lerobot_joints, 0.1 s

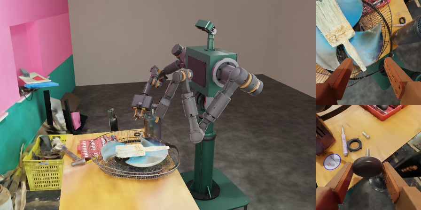R joints 126 -38 14 126 22 -45 -142, 381 -263 95, 49 51 -71, 71 -70 -2, 32. L joints -123 -95 124 -133 -36 133 -32, 409 217 269, 21 -40 -89, -59 -78 21, 36. Camera 942 1678 911, -32 -88 -34, -94 34 0
{"right_j1.pos": 126.5, "right_j2.pos": -37.9, "right_j3.pos": 13.9, "right_j4.pos": 125.7, "right_j5.pos": 21.8, "right_j6.pos": -45.3, "right_j7.pos": -142.0, "right_grip.pos": 44, "left_j1.pos": -123.0, "left_j2.pos": -95.4, "left_j3.pos": 123.6, "left_j4.pos": -133.5, "left_j5.pos": -36.4, "left_j6.pos": 132.6, "left_j7.pos": -32.3, "left_grip.pos": 50}

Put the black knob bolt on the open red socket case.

{"right_j1.pos": 136.6, "right_j2.pos": -40.7, "right_j3.pos": 14.9, "right_j4.pos": 122.4, "right_j5.pos": 32.0, "right_j6.pos": -49.2, "right_j7.pos": -143.3, "right_grip.pos": 26, "left_j1.pos": -123.0, "left_j2.pos": -95.4, "left_j3.pos": 123.6, "left_j4.pos": -133.5, "left_j5.pos": -36.4, "left_j6.pos": 132.6, "left_j7.pos": -32.3, "left_grip.pos": 50}
